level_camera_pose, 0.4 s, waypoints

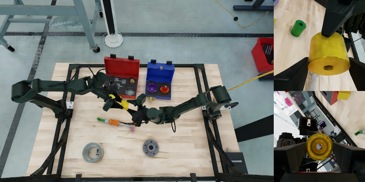R -40 835 310, -85 22 47, -11 81 -58, 51. L -78 830 314, 81 47 -35, -2 -58 -81, 51. Camera 1007, 1 90 43, 100 -1 0
R490709327415522547489581442051 L480707328581547465498442419051

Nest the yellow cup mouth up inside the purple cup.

R490709327415522547489581442010 L480708328581547465498442419067
